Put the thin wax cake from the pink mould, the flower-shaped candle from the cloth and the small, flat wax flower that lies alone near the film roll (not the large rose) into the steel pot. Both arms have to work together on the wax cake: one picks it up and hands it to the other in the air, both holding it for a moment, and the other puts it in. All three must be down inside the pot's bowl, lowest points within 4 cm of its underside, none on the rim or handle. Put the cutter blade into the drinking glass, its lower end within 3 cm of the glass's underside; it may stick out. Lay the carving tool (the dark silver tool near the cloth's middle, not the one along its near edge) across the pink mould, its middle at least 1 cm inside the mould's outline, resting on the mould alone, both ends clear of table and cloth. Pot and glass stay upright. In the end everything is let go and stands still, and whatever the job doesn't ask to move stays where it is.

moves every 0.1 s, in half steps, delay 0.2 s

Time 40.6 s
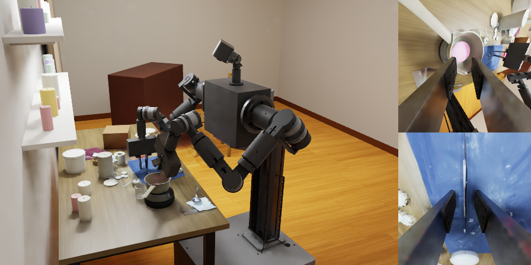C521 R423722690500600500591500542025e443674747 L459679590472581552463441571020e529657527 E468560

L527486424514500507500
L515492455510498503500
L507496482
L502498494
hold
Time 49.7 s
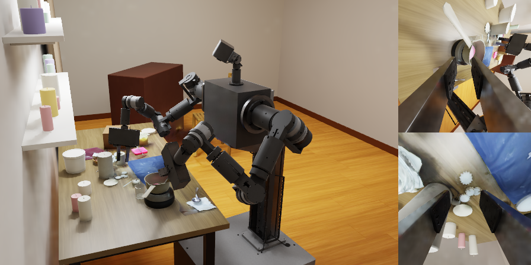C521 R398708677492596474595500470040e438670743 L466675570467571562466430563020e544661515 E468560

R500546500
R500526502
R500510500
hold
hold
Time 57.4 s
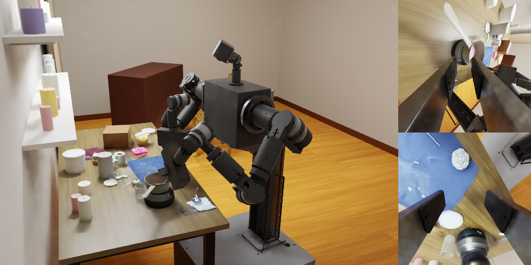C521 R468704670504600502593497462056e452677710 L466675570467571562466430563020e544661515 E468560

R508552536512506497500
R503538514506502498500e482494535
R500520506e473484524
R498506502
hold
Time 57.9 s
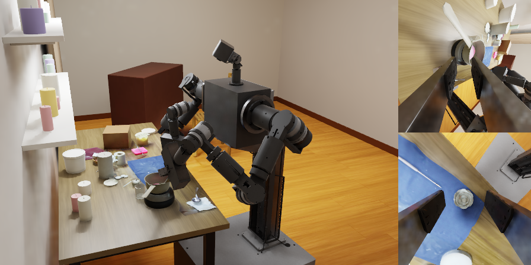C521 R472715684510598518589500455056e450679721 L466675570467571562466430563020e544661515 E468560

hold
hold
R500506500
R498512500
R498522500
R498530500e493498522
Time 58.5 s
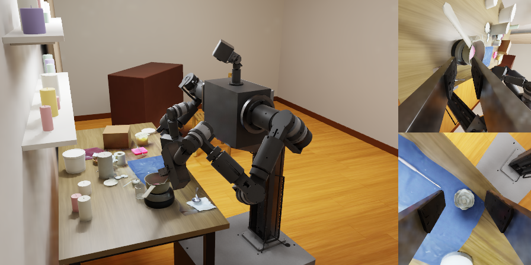C521 R472716684510598518589500455056e448678722 L466675570467571562466430563020e544661515 E468560

R498526502500502502500e493496520
R498520502
R500512500
R500508500
R500504500500500500469
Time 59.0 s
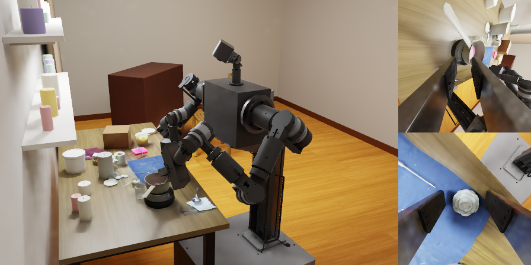C521 R471722684509598518589500454056e447678726 L466675570467571562466430563020e544661515 E468560

R500500500500500500469
R500498500500500500487
R500500500500500500488
R500500500500500500488
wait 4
R500492500
R500486500
R499466488496496500490
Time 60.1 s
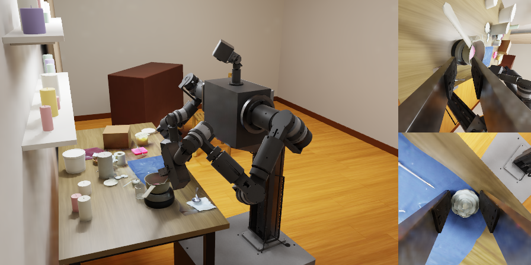C521 R471722684509598518589500454038e447678726 L466675570467571562466430563020e544661515 E468560

R495446476490494501490
R484438437476488505490
R476438403465480510490
R473438385459476511490
R473438379457476511490
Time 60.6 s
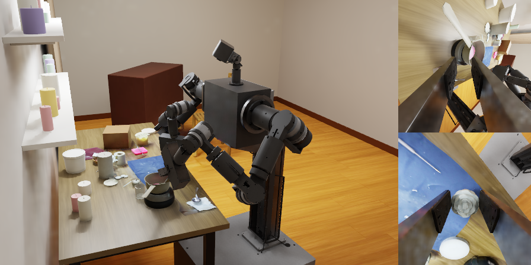C521 R469711675506600508592498460038e445674720 L466675570467571562466430563020e544661515 E468560

R471438378457478511490
R471438378455478511490
R471438380455478513490e507498482
R471438380457478513490e515508481
R475452385468482508490
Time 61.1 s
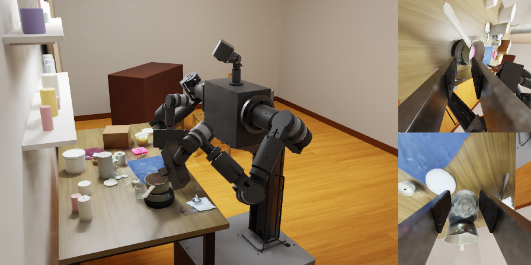C521 R461695643498595467599496484038e440667713 L466675570467571562466430563020e544661515 E468560

R475466391476488505490
R476482397488494503490
R478496403e517480443
R485514423e521492455
R490528442
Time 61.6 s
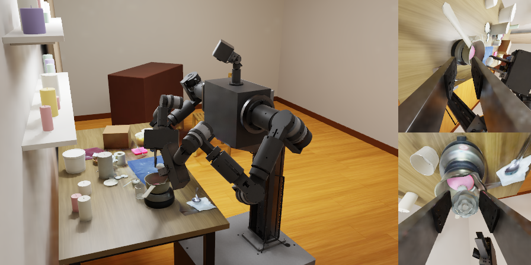C521 R454686614498585447600499496038e442665706 L466675570467571562466430563020e544661515 E468560

R494542466
R499550482
R502542492
R500530496
R500516498
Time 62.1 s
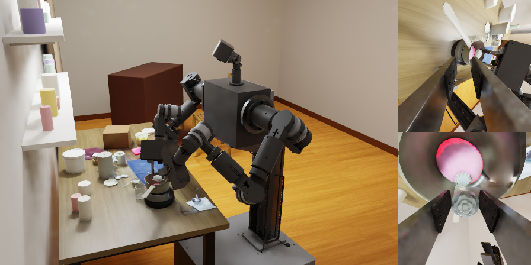C521 R453695602499585447600499496038e446665700 L466675570467571562466430563020e544661515 E468560

R500508500
hold
hold
hold
hold
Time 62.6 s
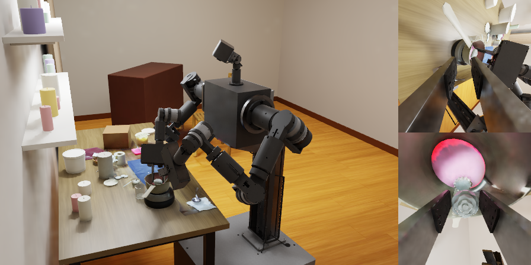C521 R453698602499585447600499496038e447667701 L466675570467571562466430563020e544661515 E468560

R500500500498500500514
R500500500500500500508
hold
hold
hold
hold
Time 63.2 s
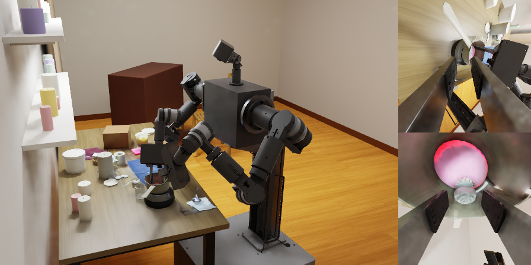C521 R453698602498584447600499496046e447667701 L466675570467571562466430563020e544661515 E468560

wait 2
R500498500
R500480506
R501466512
R489454521
R482446529
R457464547
R430486560
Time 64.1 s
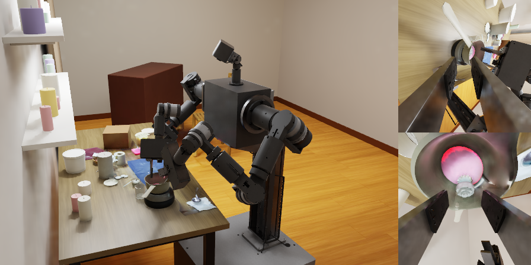C521 R451690606499585447600499497046e444665703 L466675570467571562466430563020e544661515 E468560

R416510569506508498473
R416526571510514497473
R414548575520524495490e498516530
R414566577526532492500e505514516
R418572577528534492500
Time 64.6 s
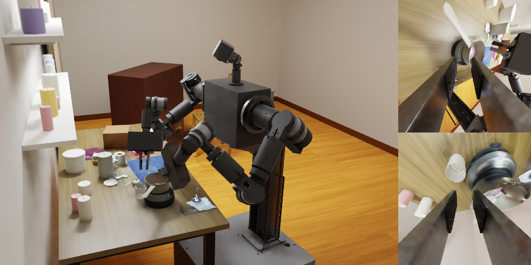C521 R433692622496588452599499489021e438665712 L466675570467571562466430563020e544661515 E468560

R417572579530536492500
R422572573528532492500
R430570564526530494500
R456562541516520497500e510510495
R479556519506508498500e516520497
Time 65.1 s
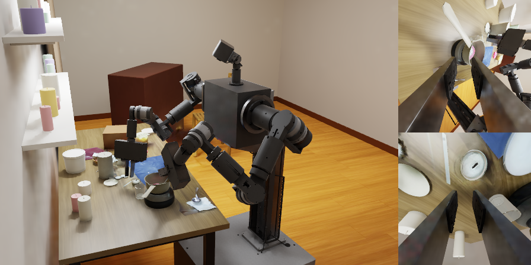C521 R412711642493597478591498460019e438666716 L466675570467571562466430563020e544661515 E468560

R494538506
R498520502
R500508500
hold
hold
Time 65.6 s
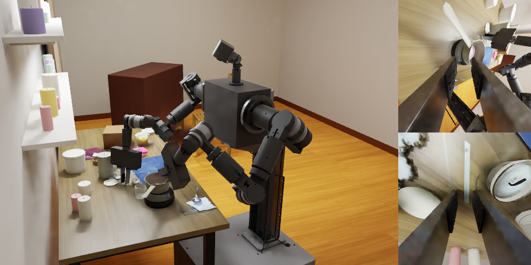C521 R407722646492598484588499453019e439668716 L466675570467571562466430563020e544661515 E468560

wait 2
R500502498
R500504496502502500500
hold
R500502498
R500504498
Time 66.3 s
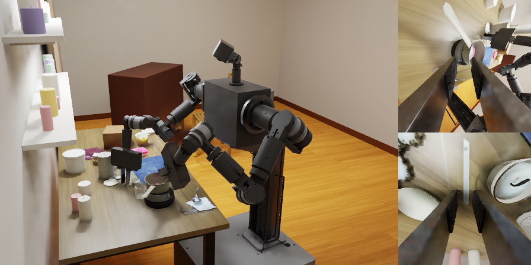C521 R407722646492598484588499453019e440668716 L466675570467571562466430563020e544661515 E468560

R500504498
R500502498
R500502498
R500502500
R500502500
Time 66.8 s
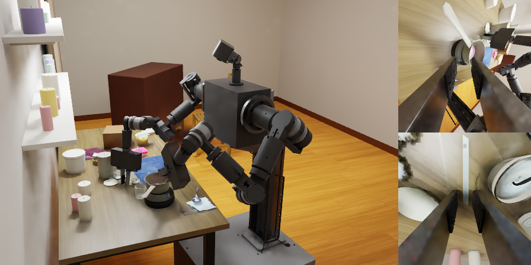C521 R407723646492598484588499453019e440668715 L466675570467571562466430563020e544661515 E468560

R500502500e510506491
R500502500e510508491
R502504500
hold
R500502500
R500504500
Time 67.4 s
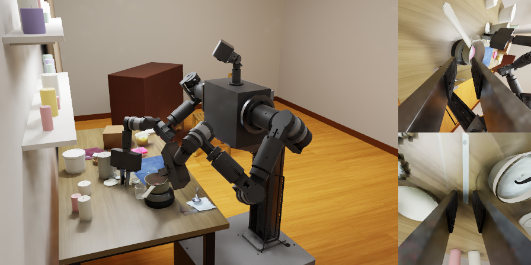C521 R407724645492598484588500452019e441669715 L466675570467571562466430563019e544661515 E468560

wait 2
R500504500
R500504500
R500500500
hold
R500498500
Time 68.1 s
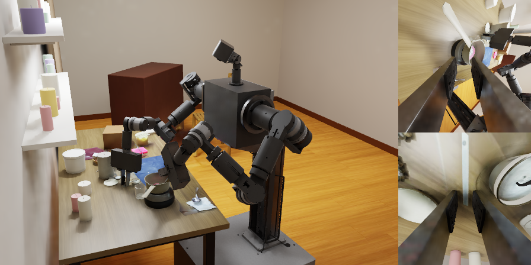C521 R407724645492598484588499452019e441670715 L466675570467571562466430563019e544661515 E468560

R502498500
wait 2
R500502500
R500502500500500500480
R500502502500500500480
R500502500500500500494
R500500500500500500494
R500500500500500500494
hold
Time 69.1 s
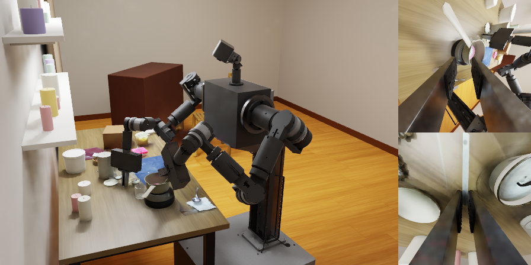C521 R406724645492598484588500453006e441670715 L466675570467571562466430563019e544661515 E468560

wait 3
R500494500
R500488500
R500470500
R500456500
R505450490488500507494
R511448481479500511494
R515452475471500516494
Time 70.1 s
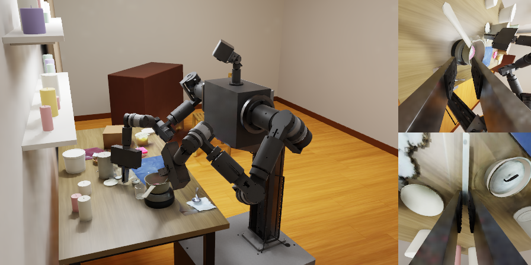C521 R407718645491598483588500453006e441669715 L466675570467571562466430563019e544661515 E468560

R518454469465500518494
R520456469463498518494
R520456469463498520494
R520456469463500520494e550546537
R522456469461500518494e556546535
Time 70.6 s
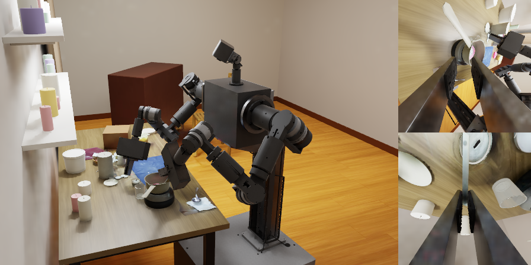C521 R412705636477586455589499454006e447677724 L466675570467571562466430563019e544661515 E468560

R524462465461500518494
R524468463463500520494
R528478460463500520494
R531486456463500518494
R533490454465500518494
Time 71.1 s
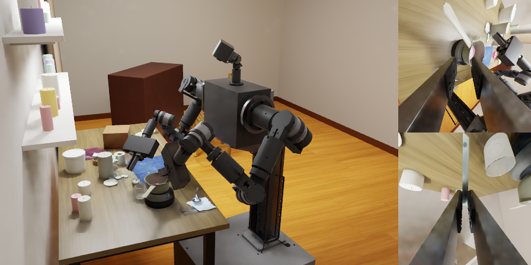C521 R417694627463559428589499454006e462689734 L466675570467571562466430563019e544661515 E468560

R533490456465500518494
R534490458465498518494
R532492460467498518494
R521506475479500511494e579508487
R513518489490500505494e554502491
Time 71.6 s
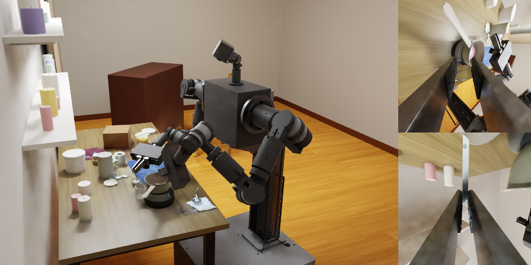C521 R425691616456526414589500454006e484695740 L466675570467571562466430563019e544661515 E468560

R506532502
R504544506
R504544508
R504540508
R502532506
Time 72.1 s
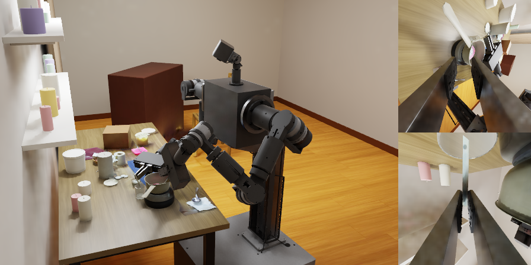C521 R428699614455518412589499454006e497696739 L466675570467571562466430563019e544661515 E468560

R502524504
R502512502
R502506502
R500502500
hold
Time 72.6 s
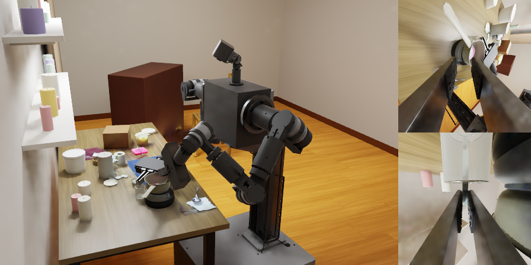C521 R429705615455518412589499454006e500696740 L466675570467571562466430563019e544661515 E468560

hold
hold
hold
R500500500500500500518
R500498500500500500518
R500500500500500500508
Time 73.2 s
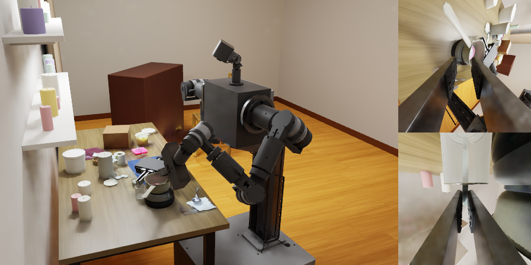C521 R429705615455518412589499454011e501696740 L466675570467571562466430563019e544661515 E468560

hold
hold
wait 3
R504496508
R507494516
R514488529
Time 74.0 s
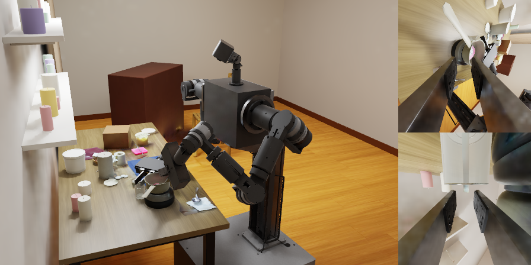C521 R429705615455518412589499454023e501696741 L466675570467571562466430563019e544661515 E468560

R520482541
R527472552
R532464560
R525474547
R516486529
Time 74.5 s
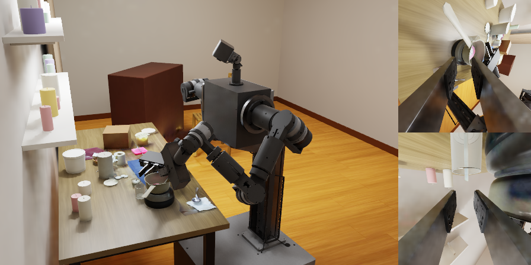C521 R433699625455517412589499454023e504694749 L466675570467571562466430563019e544661515 E469560

R507494514
R502498504
hold
hold
hold
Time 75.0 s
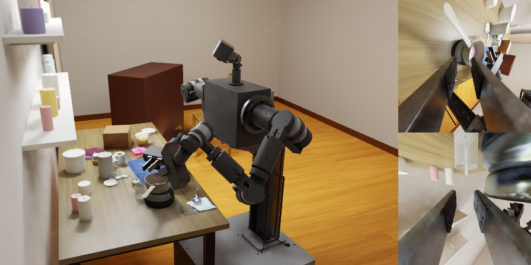C521 R436696631455517413589499454023e507692756 L466675570467571562466430563019e544661515 E469560

hold
hold
hold
hold
hold
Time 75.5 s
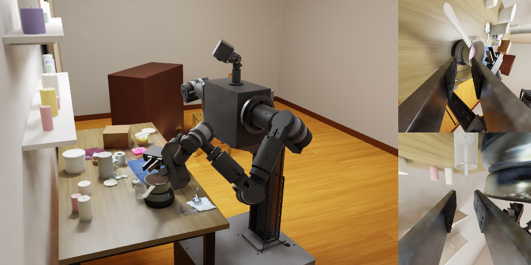C521 R436696631455517413589499454023e507692756 L466675570467571562466430563019e544661515 E469560

hold
hold
hold
hold
hold
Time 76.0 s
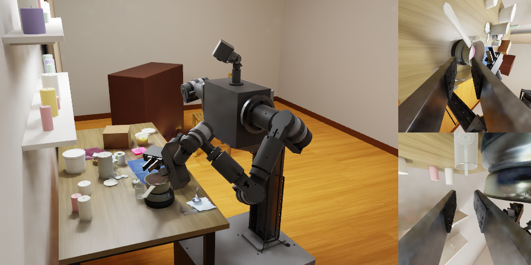C521 R436696631455517413589499454023e507692756 L466675570467571562466430563019e544661515 E469560

done
